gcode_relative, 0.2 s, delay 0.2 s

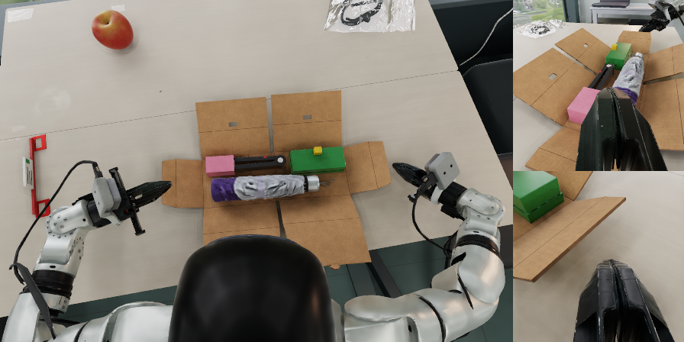R 293 -305 36, 65 60 -46, 68 -73 0, 0. L 224 169 130, 43 -90 -6, -90 -43 -3, 0. Camera 76 3 671, 31 0 -95, 0 -100 0

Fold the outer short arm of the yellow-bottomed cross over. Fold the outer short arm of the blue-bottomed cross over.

T2 G91 G1 X6.8 Y12.5 Z-21.7 A3.2 B1.8 C1.4 S0.0
